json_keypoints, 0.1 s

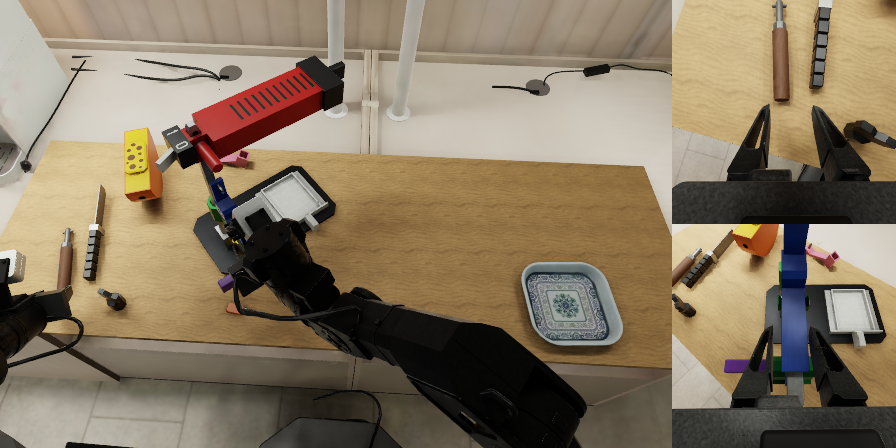R 363 149 187, 65 59 -47, 66 -75 -2, 31. L 298 478 89, 67 20 -71, 28 -96 0, 38. Camera 40 -6 774, 53 4 -85, 7 -100 0
{"right": {"points": [284.3, 77.8, 243.7, 346.1, 167.8, 187.9, 379.6, 129.8, 186.7]}, "left": {"points": [216.6, 454.4, 174.5, 305.7, 450.3, 89.2, 289.5, 505.5, 89.0]}}

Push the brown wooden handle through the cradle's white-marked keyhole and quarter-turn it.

{"right": {"points": [284.5, 77.6, 243.8, 346.0, 167.9, 187.9, 379.7, 129.8, 186.7]}, "left": {"points": [216.3, 458.4, 168.4, 305.6, 456.4, 83.2, 287.7, 511.8, 83.0]}}
